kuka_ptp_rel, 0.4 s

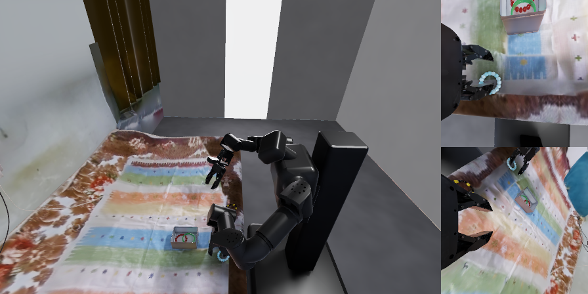R joints -12 -52 4 -132 -58 80 5, 421 -217 187, 44 39 -81, 65 -76 -1, 30. L joints -78 42 -106 -118 41 72 -23, 338 168 39, 1 0 -100, -100 0 -1, 31. Camera 283 825 1173, 5 -84 -54, -100 -6 0

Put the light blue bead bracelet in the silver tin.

R: GRIP(29.7)
L: PTP_REL {A1 -0.27, A2 0.07, A3 0.04, A4 -0.14, A5 0.08, A6 0.01, A7 -0.38}
L: GRIP(0.0)
